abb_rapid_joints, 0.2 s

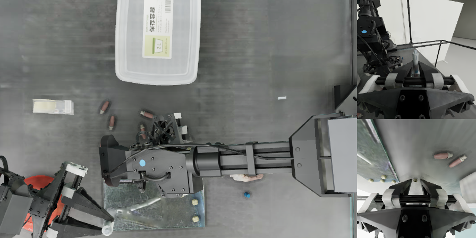R joints 5 39 -7 0 84 -1, -38 -72 15, 4 -44 -90, 99 10 -1, 23. L joints -21 17 60 0 -77 1, -152 78 138, -36 -93 -1, -93 36 -1, 15. Camera 16 12 859, 1 -8 -100, 0 -100 8
T_ROB_R: MoveAbsJ [4.6,39.2,-7.5,0.3,84.4,-0.7], vmax, fine, tool0;
T_ROB_R: g_MoveTo 23.5;
T_ROB_L: MoveAbsJ [-21.2,17.3,60.2,-0.3,-76.9,0.6], vmax, fine, tool0;
T_ROB_L: g_MoveTo 14.7;

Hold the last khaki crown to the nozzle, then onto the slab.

T_ROB_R: MoveAbsJ [4.6,39.2,-7.4,0.3,84.3,-0.7], vmax, fine, tool0;
T_ROB_R: g_MoveTo 0.0;
T_ROB_L: g_MoveTo 0.0;
